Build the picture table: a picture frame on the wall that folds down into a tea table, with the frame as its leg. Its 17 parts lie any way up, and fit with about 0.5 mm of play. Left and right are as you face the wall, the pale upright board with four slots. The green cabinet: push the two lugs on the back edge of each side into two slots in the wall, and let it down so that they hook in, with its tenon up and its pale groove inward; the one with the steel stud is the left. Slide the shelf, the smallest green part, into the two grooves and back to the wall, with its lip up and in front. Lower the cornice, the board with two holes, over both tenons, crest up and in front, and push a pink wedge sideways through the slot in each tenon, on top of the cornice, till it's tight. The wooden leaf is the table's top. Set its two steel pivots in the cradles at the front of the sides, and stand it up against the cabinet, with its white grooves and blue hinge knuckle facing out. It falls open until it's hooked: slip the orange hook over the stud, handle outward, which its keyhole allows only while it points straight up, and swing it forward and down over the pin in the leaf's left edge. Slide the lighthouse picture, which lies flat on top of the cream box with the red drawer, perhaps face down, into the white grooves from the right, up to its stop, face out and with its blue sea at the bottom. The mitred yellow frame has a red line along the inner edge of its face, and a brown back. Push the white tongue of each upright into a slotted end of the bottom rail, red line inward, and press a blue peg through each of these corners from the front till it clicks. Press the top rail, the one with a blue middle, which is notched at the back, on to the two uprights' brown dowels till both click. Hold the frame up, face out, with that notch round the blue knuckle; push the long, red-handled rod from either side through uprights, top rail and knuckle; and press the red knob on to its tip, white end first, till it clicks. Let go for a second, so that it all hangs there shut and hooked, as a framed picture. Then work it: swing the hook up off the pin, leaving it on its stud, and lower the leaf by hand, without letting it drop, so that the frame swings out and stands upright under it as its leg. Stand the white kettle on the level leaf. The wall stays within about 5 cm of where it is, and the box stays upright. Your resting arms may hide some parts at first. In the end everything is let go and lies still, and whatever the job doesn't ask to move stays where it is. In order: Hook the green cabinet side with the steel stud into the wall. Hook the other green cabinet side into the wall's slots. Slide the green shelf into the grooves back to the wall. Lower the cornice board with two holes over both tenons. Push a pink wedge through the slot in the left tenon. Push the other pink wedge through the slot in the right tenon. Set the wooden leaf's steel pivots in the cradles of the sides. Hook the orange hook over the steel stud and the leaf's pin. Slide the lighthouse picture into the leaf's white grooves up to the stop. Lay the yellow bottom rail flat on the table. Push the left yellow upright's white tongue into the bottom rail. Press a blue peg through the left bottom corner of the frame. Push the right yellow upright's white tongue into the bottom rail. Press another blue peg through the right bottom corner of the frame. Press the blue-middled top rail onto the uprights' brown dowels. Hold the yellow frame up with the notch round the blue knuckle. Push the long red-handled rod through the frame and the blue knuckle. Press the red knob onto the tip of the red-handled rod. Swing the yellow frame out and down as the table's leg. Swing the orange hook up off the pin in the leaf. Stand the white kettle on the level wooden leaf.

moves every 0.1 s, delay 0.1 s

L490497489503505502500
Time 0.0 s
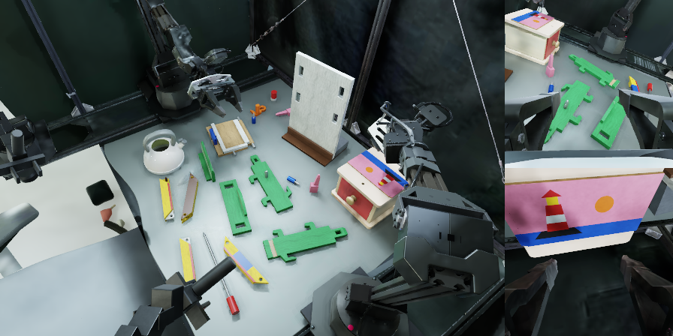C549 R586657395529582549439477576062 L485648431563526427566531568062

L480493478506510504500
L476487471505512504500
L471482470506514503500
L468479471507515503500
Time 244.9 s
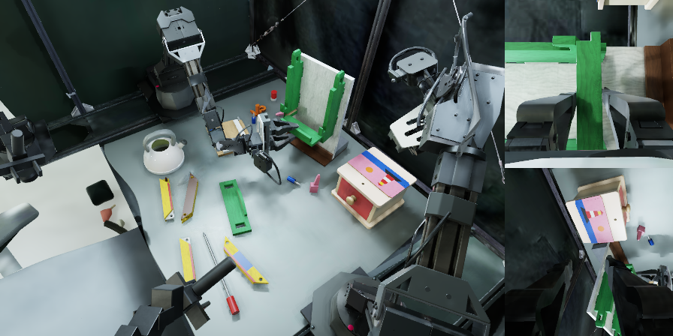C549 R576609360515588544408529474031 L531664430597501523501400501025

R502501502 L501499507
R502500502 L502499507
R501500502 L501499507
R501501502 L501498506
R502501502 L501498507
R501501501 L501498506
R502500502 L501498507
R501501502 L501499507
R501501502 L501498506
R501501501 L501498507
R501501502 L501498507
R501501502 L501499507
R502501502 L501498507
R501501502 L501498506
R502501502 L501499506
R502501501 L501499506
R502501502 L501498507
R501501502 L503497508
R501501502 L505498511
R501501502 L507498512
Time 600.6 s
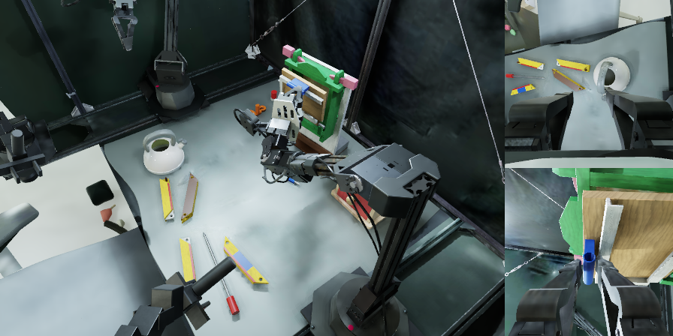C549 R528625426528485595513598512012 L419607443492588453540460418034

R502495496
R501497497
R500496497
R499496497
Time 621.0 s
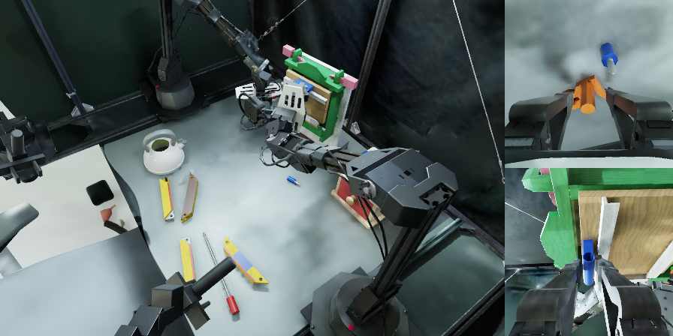C549 R531627429530505595497600495012 L502690486497597524599500515034

R505501501 L499496501
R505501501 L498497501
R505502502 L498497501
R505502502 L498498501
R505502502 L498499501500500500500
R505502502 L497500501
R505502502 L498499500
R505502502 L498499501
R505502502 L498499501
R505502502 L498499501
R505503501 L498499501
R505503501 L498499501
R505503501 L498499501
R505502502 L498499501
R505502502 L498499501
R506502502 L498499501
R505502502 L498499501
R505502502 L498499501
R505502502 L498499501501501500466
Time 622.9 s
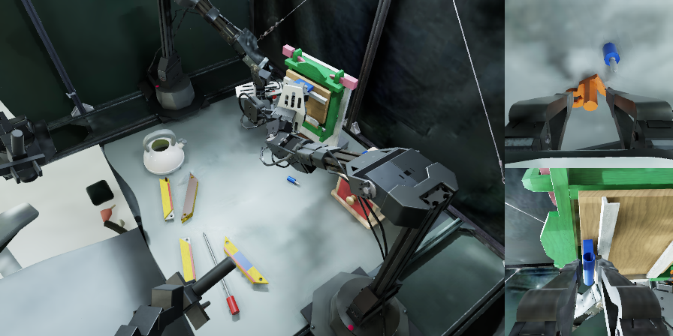C549 R531627429530505595497600495012 L502689485497597524599499515034

R505502502 L498499501501500500466
R505502502 L498499501500500500480
R505502502 L498499500500500500488
R505502502 L498499501500500500489
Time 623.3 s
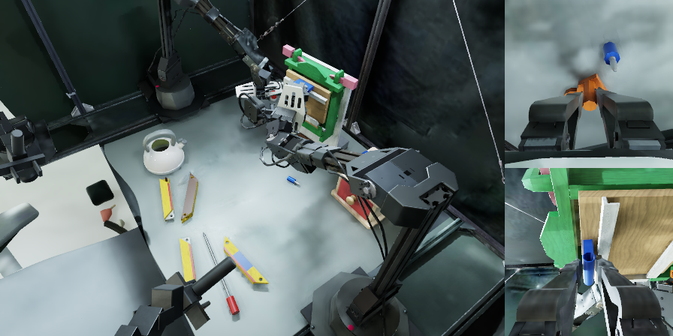C549 R531627429530505595497600495012 L502689486497597524599499515012

R505502502 L498499500500500500489
R505502502 L498499501
R505502502 L498499500
R506502502 L498499501
R505503501 L498499501
R505502502
R505502502 L498499501
R505502502 L498499501
R505502501 L498499500
R505501502 L498499500
R505502502
R505503501
R505502502
R505502502
R505501502
R505502502
R505503501
R506503502
R505502502 L500488500
R505501502 L499475500
R505502502 L499474499499499501490
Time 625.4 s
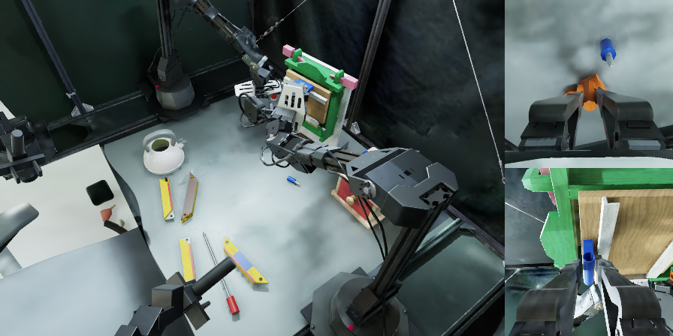C549 R531627429530505595497600495012 L500686486496597524599500516012

R505502502 L499480498497497502490
R505502502 L498485499497496502490
R505502502 L499485500496495502490
R505502502 L496489500495493502490
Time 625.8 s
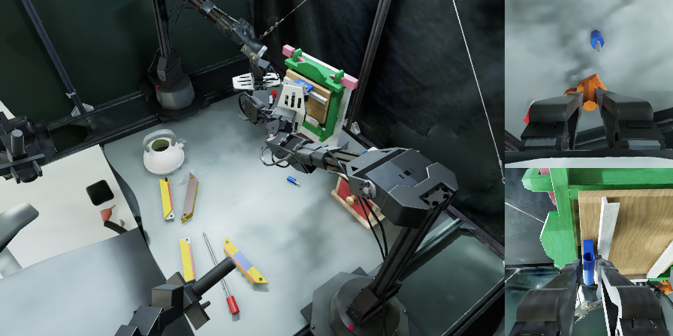C549 R531627429530505595497600495012 L498680486492597521598504519012

R505501501 L495494500494491502490
R505502502 L494497500494491503490
R505502502 L492499501494491504490
R505502502 L488499500491487505490
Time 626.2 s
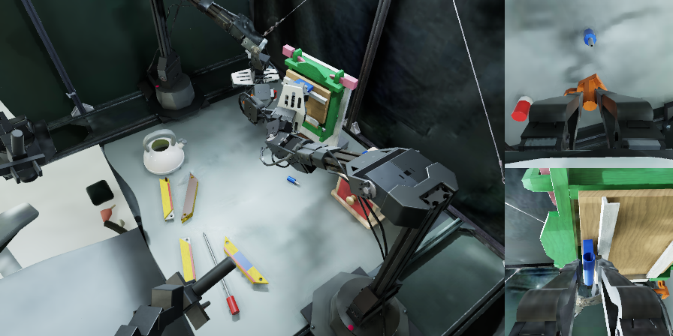C549 R531627429530505595497600495012 L495679486487598514595509529012

R505502502 L484498499488484506490
R506502502 L483497497486482507490
R505502502 L484496494486483507490
R505503501 L485494492486483507490
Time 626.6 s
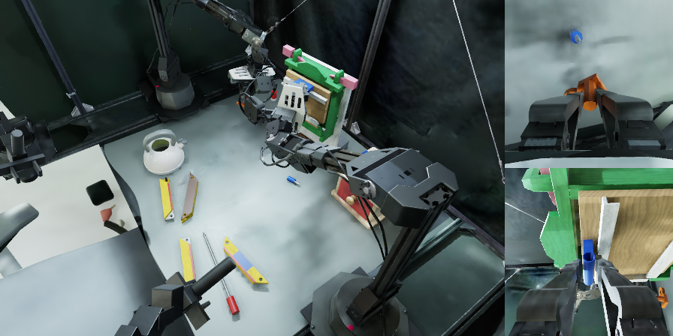C549 R531627429530505595497600495012 L490677485479598495587521545012

R505502502 L487493491485483506490
R505501502 L489491490484483506490
R505502501 L491490489484483505490
R505502502 L494488488484483504490
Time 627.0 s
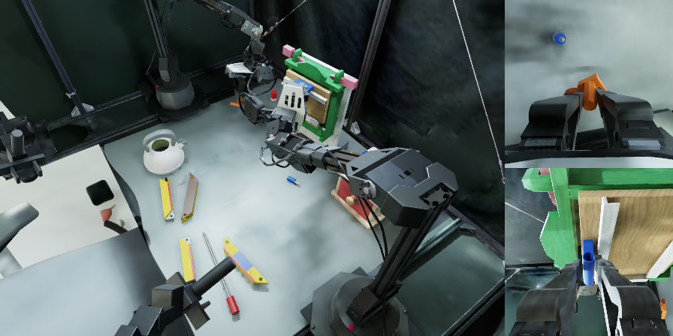C549 R531627429530505595497600495012 L486674482476593473574536557012

R505502502 L495487487483484504490
R505502501 L498485488483483504490
R505503501 L501484488483483503490
R505502502 L503483489483484502490
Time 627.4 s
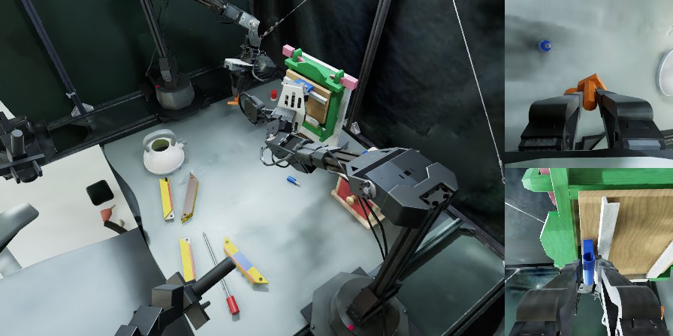C549 R531627429530505595497600495012 L484669478480585451560550563012

R505502502 L505481489482484501490
R505501501 L507479490482484501490
R505502502 L509478491482483500490
R505502502 L511477492482484499490
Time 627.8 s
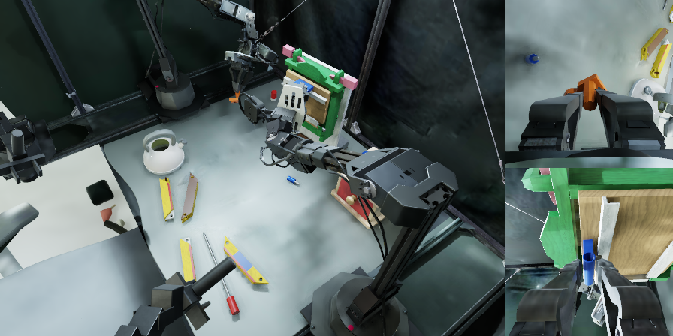C549 R531627429530505595497600495012 L486662475491573432547563562012

R505503501 L513475494482484498490
R505503501 L515473496482484497490
R505502502 L517472498482484496490
R505502502 L517472500482484495490
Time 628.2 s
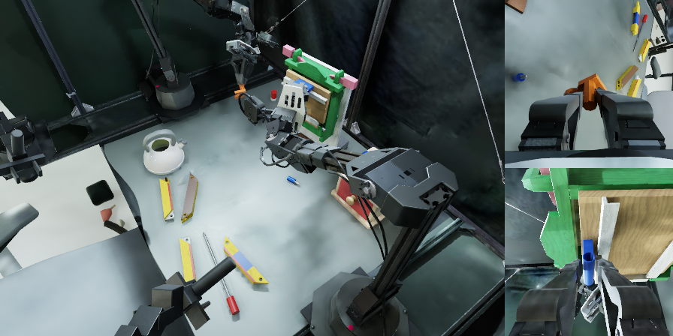C549 R531627429530505595497600495012 L490653473508558419538573556012

R505502501 L519471503482484495490
R504502501 L520470505482484494490
R505502502 L520468506482484493490
R505502502 L521468509483484492490
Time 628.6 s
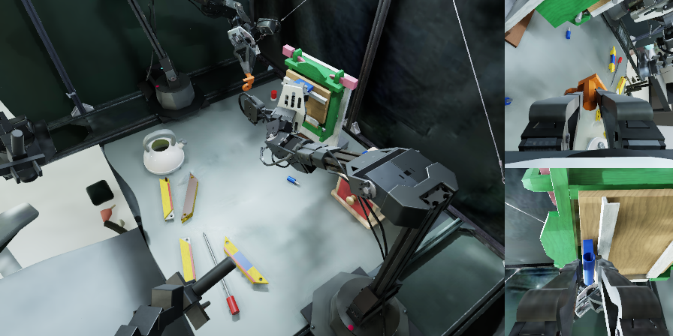C549 R531627429530505595497600495012 L496643475528540412533582547012

R505502502 L521468510483484492490
R505501501 L523468509483484491490
R505502502 L525468507484484490490
R505502502 L523479498489489493490
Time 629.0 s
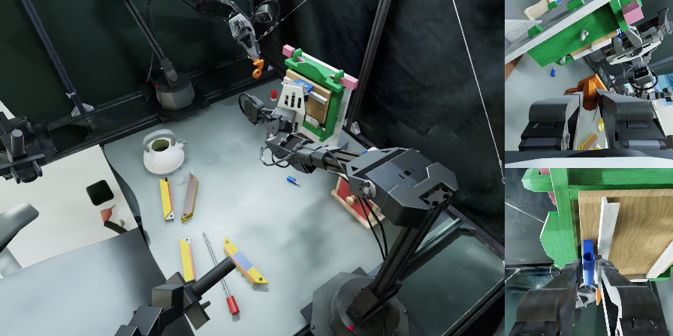C549 R531627429530505595497600495012 L503632477547519414534586538012

R505501501 L519491490494494497490
R505502502 L514499485497498499490
R505503501 L511501485
R505502502 L510502489
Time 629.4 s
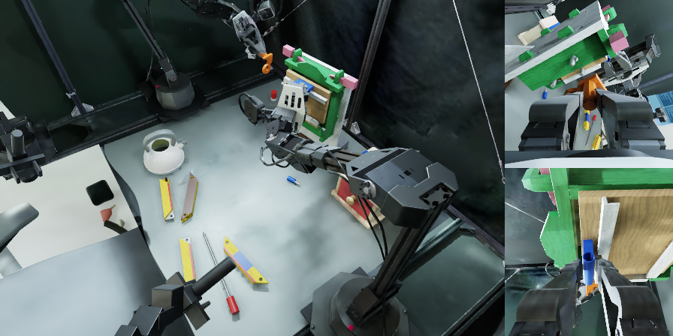C549 R531627429530505595497600495012 L507629474552514416534587536012

R505502502 L509503491
R505503501 L508503492498499500490
R505503501 L508502492
R505502502 L508503492
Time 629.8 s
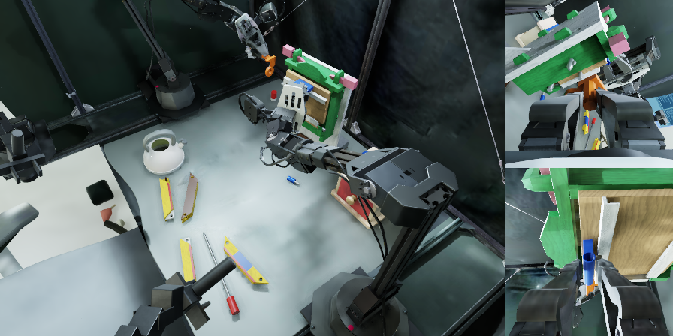C549 R531627429530505595497600495012 L509630471553513416534587535012

R505502502 L508503493
R505502502 L506503495
R505502502 L505501498
R505502502 L504501499
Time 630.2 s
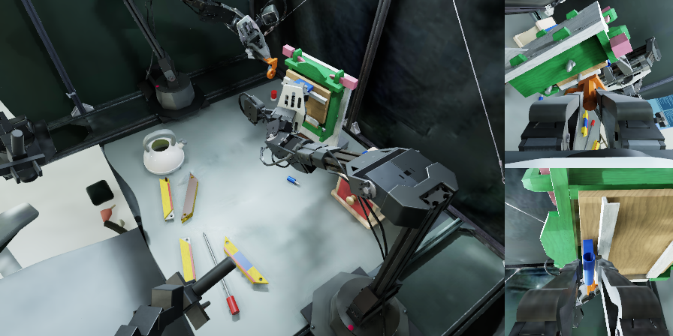C549 R531627429530505595497600495012 L510630469553513416533588535012

R505503501 L504501500
R505502502 L504502500
R505502502 L504501500
R505502502 L504501500
R505503501 L504501500
R505502502 L504501500
R505502502 L504501499
R505502502 L504501499
R505502501 L504501500
R505503501 L503501499
R505501501 L504502499
R505502502 L504501500
R505502502 L504502500
R505502502 L509502498500501498490
R505502502 L515502497
R505503501 L513500497
R505503501 L514499497500501498490
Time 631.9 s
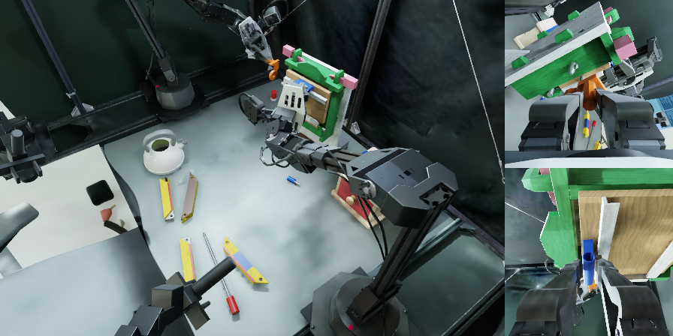C549 R531627429530505595497600495012 L512631468553513416534587535012

R505501501 L515499497501501497490
R505501502 L515499497501501497490
R505501501 L511499498
R505502502 L511499498
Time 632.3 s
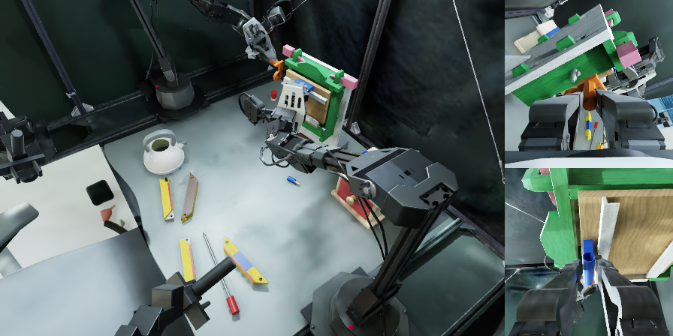C549 R531627429530505595497600495012 L515631468553513416536586536012

R505503501 L512499498500501497490
R505502502 L513499497500501497490
R505503501 L513498497
R505502502 L510499498
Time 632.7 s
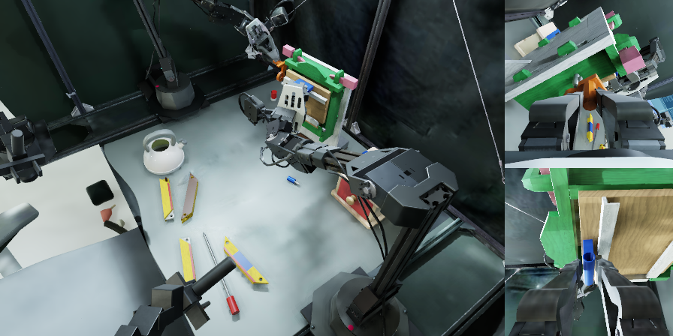C549 R531627429530505595497600495012 L518631467552513416537586536012

R505502502 L507499499
R505501501 L506498499
R505502502 L505499499
R505502502 L505498499
R505502502 L505499499
R505502502 L505499499
R505503501 L505499499
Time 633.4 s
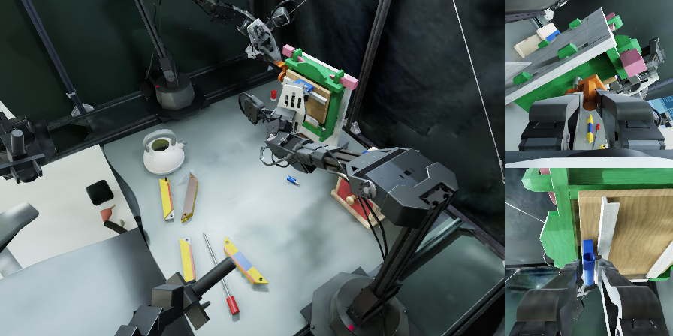C549 R531627429530505595497600495012 L518631467552512416537586536012

R505502502 L504498499
R506503502 L503498499
R505501501 L503499500
R505503501 L503499500
R505503501 L503499499
R505502502 L503499499
R505502502 L503499500
R505503501 L503499499
R505503501 L503499499
R505502502 L503499499
R505502502 L503498499
R505502502 L504498500
R505503501 L504497501500501498490
R505503501 L504498501
R505502502 L503498501
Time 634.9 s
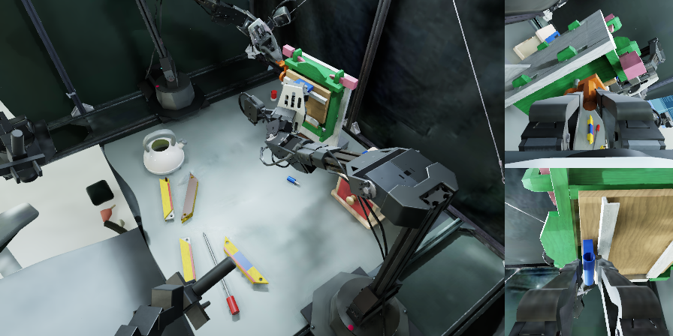C549 R531627429530505595497600495012 L519631467552512415538585536012

R505502502 L503499501
R505503501 L503499501
R504502501 L504500502
R505502502 L503499501
R504502502 L503500501
R505501501 L503499501
R505501501 L503499501
R505502502 L503499501
R505502501 L503499501
R505503501 L503499502
R505503501 L503499501
R505502502 L502499501
R505502502 L502499501
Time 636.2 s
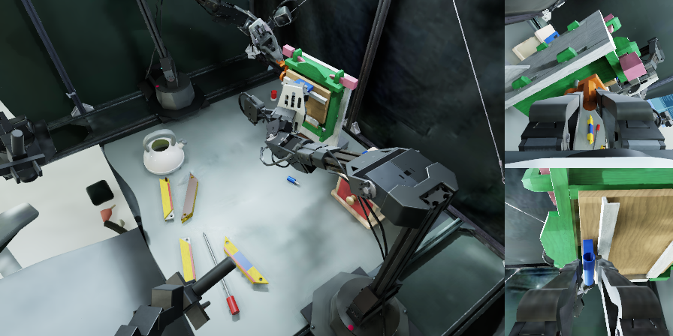C549 R531627429530505595497600495012 L519631467552512415539585536012

R505502502 L502500501
R505502502 L502499501
R505502501 L502499501
R505502501 L502499501
R505502502 L502499501
R505502502 L504499499
R505502502 L505499497
R505502501 L507498496
R505502501 L506499494
R505503501 L507498494
R505502502 L507500494
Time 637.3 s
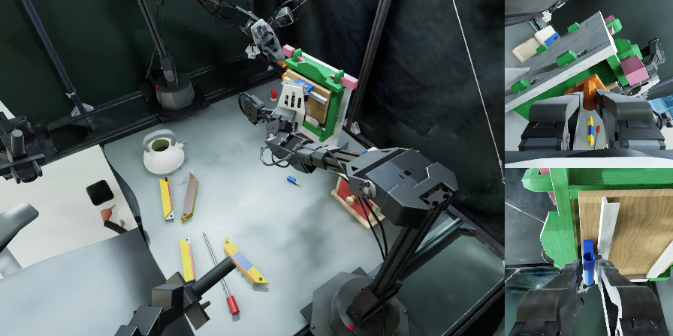C549 R531627429530505595497600495012 L521631466552512415539585536012

R505502502 L506499495
R505502502 L504499499
R505502502 L503499500
R505502502 L503500501
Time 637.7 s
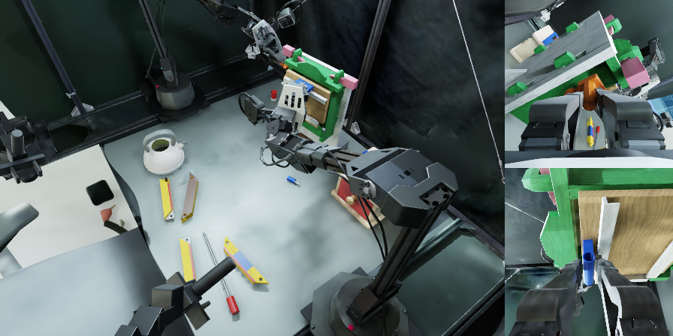C549 R531627429530505595497600495012 L522631464551512415539585535012

R505503501 L503500501
R505502501 L503500500
R505502502 L503500501
R505502502 L503499501
R505503501 L502499501
R505502502 L503500501
R505503501 L503500501
R505503501 L503500501
R505503501 L503500501
R505503501 L502499501
R505502502 L503500501
R505502501 L502500501
R505502502 L505500499
R505503501 L507499496
R505502501 L508500495
R505502502 L508499495
R505501501 L506499496
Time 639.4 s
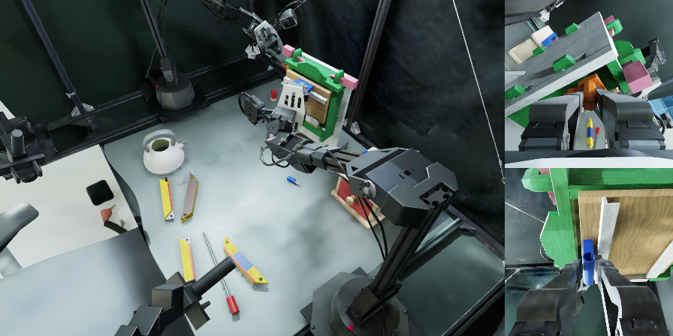C549 R531627429530505595497600495012 L524631462551512415539585535012

R505503501 L506499496
R505503501 L506500495
R505502502 L506499496
R505502502 L504500498
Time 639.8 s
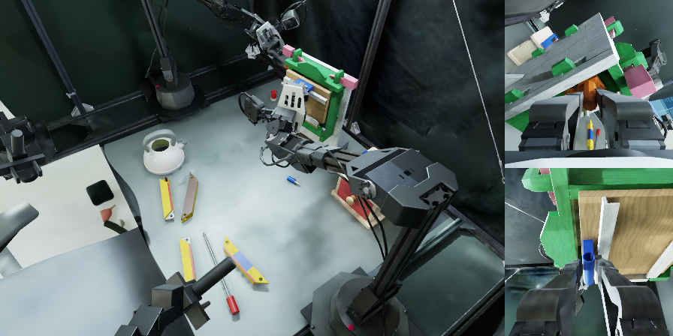C549 R531627429530505595497600495012 L525631461551512415539585535012

R505502501 L504500498
R505501501 L504499498
R505501501 L504500498
R504502501 L504499498
R505503501 L504499498
R505502502 L504499498
R505502502 L504500498
R505503501 L504499498
R505501501 L504500498
R505502502 L504500498
R505503501 L504499498
R504503501 L504500498
R504502501 L503499497
R505503501 L504499498
R505502502 L501499497505500494490
R505503501 L497500497511500489490
R505502501 L497499496515500485490
R504502501 L495499495516500484490
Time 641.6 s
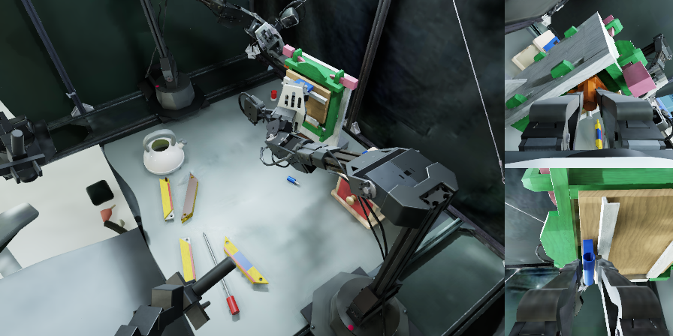C549 R531627429530505595497600495012 L525630461553515416548576544012

R505502502 L494500494516500484490
R504501501 L494500494516500484490
R504502501 L493502494516499484490
R505502502 L494502494515499484490
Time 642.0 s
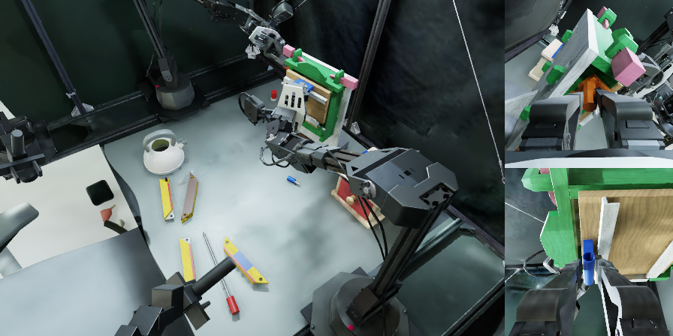C549 R531627429530505595497600495012 L523630460557520420561554557012

R504501501 L493503494515500485490
R504502501 L494504495515500485490
R505503501 L494505495516500485490
R504503501 L495506495515500485490
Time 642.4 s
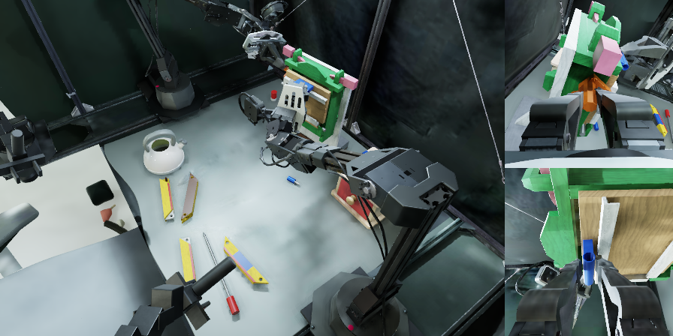C549 R531627429530505595497600495012 L521630458561523424570528565011

R505503501 L495506496515499486490
R504503501 L496507496515499486490
R505502502 L496509496515499486490
R505502501 L496509496515499486490
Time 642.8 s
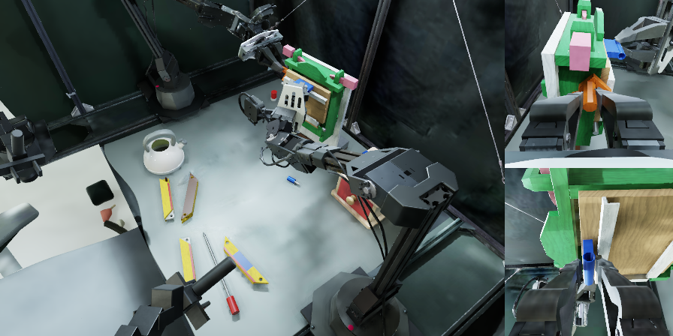C549 R531627429530505595497600495012 L520630456566524429573500568011

R504503501 L496508496515499486490
R505503501 L497510497515499487490
R504503501 L497510497515499487490
R505503501 L498512498514498487490
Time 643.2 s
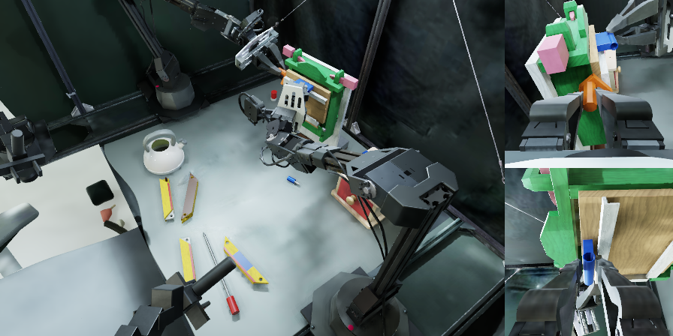C549 R531627429530505595497600495012 L519631455571524434570472565011

R504502501 L498511498514498487490
R504502501 L499512499514498487490
R505503501 L500510500508498494490
R504501501 L501508501503498500490
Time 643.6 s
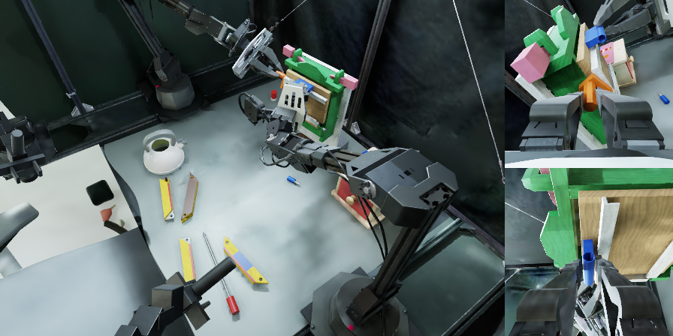C549 R531627429530505595497600495012 L518633454576521438563449559011

R504502501 L501507502
R504502501 L501507502
R505502502 L502507502
R504501501 L501508502
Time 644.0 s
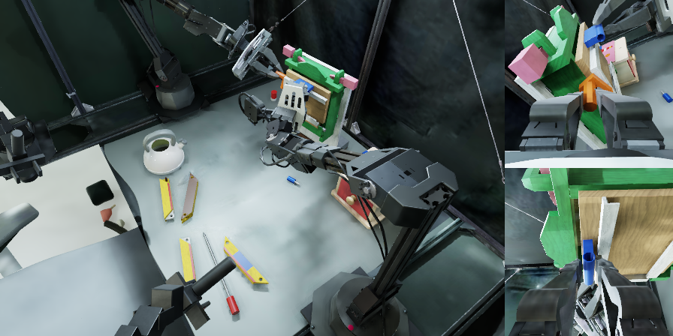C549 R531627429530505595497600495012 L518633454576522439562449559011

R505502502 L501507501
R504503501 L501506501
R504502501 L501507502
R505501501 L502507502
R505503501 L502507502
R504503501 L501508502
R505501501 L502507502
R504501501 L502507502
R504502501 L501507502
R504502501 L501507501
R504501501 L501507501
R504502501 L501507501
R504501501 L501506502
R504502502 L501507502
R504503501 L501507501
R504502501 L501507501
R504502501 L501510501
R504503501 L501513502
R504502501 L502513502
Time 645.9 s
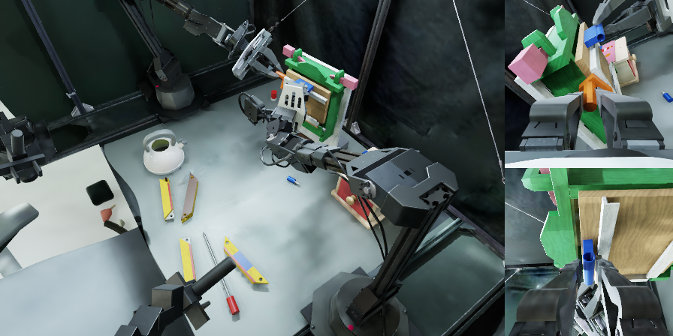C549 R531627429530505595497600495012 L518633454576521439562448559011

R504502501 L501512502
R505502502 L501512501
R504501501 L501513502500500503490
R505502501 L501512502500500503490
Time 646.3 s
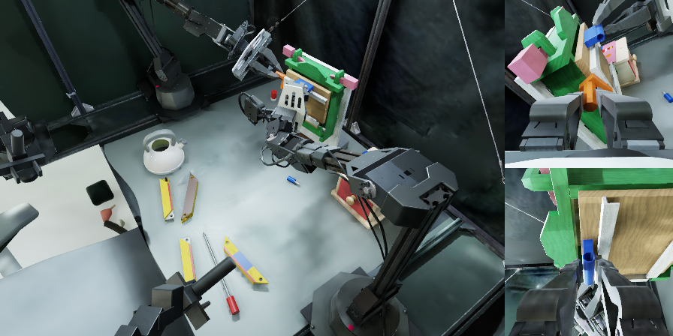C549 R531627429530505595497600495012 L518633454576521439562448559011

R504503501 L501513501500500504490
R505502501 L501512501500499504490
R504502501 L502512502500499504490
R504502501 L501512501500499504490
R505502501 L501512501500499504490
R505503501 L502512502500499504490
R504502501 L501512502500499504490
R504501501 L501511502500499503490
R505502502 L501512501500499504490
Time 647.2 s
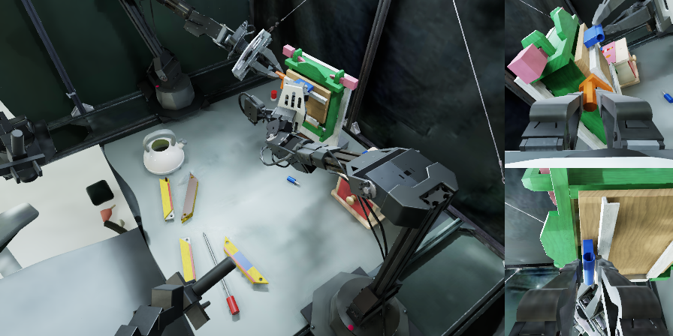C549 R531627429530505595497600495012 L518633454576520438562448559011

R504501501 L501512502500499504490
R504503501 L502512502500499504490
R505502502 L502511502500499504490
R505504502 L501511501500499504490
R505505502 L500511500500499504490
R505506502 L499512499500499504490
R505508502 L499512499500499504490
R506507502 L499511499500500504490
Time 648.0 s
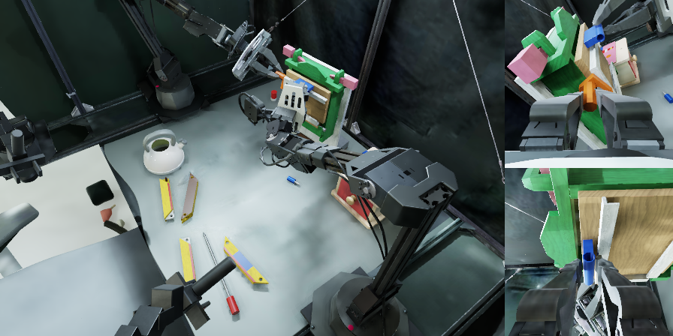C549 R531627429530505595497600496012 L518633454577520439561448560011

R506508502 L499511499500500504490
R506508502 L498512499500500504490
R506508502 L499511500500500504490
R506508501 L499512499501500504490
R506509502 L499511499500500504490
R505508502 L499511499500500504490
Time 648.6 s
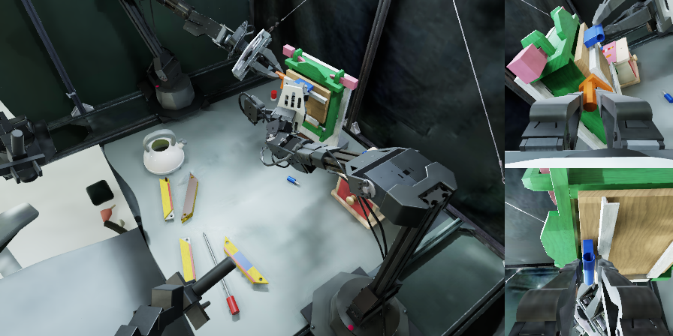C549 R531627429530505595497600496012 L518633454577521439561448559011

R506508502 L499510499500500503490
R506507502 L499510499500500503490
R506508502 L499511499500500504490
R506508502 L499511499500500504490
R506508502 L499511499500500504490
R506508502 L499511499500500504490
R506508502 L499511499500500504490
R505508502 L499511499500500504490
R506508502 L499511499500500504490
R505508501 L499510499500500503490
R506508502 L499511499500500504490
R506508502 L499511499500500504490
R506508501 L499511499500500504514
R506508502 L500510500500500503500
R506507501 L500510500500500503500
R506508502 L499507500499500503491
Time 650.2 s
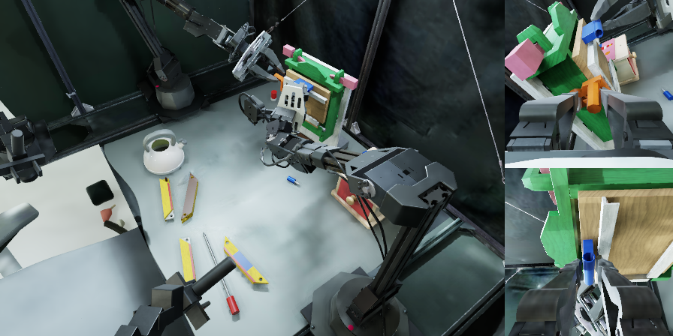C549 R531627429530505595497600496012 L518635454576522439562448559024

R506508502 L499507500499500503490
R506507501 L499506500499500502494
R506508501 L499506500
R505507501 L499506501
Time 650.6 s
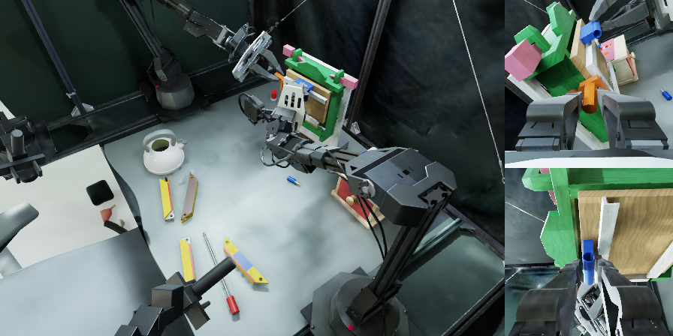C549 R531627429530504595497600496012 L518635454576522439562449559015

R506508501 L500507502
R506508501 L499506501
R506507501 L499507501
R506508501 L499507501
R506507502 L500506502
R506508501 L499506501
R506508501 L499506501
R506508501 L499506501
R506508501 L499506501
R506508501 L499507501
R506508501 L499506501
R506508501 L499507501
R506508501 L499506501
R506508501 L500506501
R506508501 L499506501
R506508501 L500503500500500501500
R506508501 L500499500500500500500
R506508501 L500499501500500500516
R506508501 L501500501500500500516
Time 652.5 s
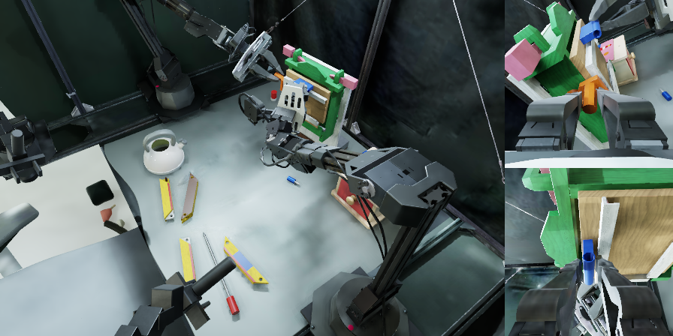C549 R531627429530504595497600496012 L518635454576522439562448559021

R506508501 L501500501499499500509
R506508501
R506508501
R506508501
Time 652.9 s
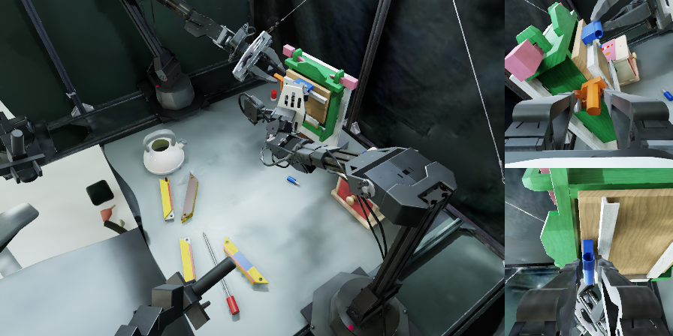C549 R531627429530504595497600496012 L518634454577521439562448559030

R506508501
R506508501
R506508501
R506508501
R506508501
R506508501
R506508501 L494500504
R506507501 L490498508
R506507502 L487496511
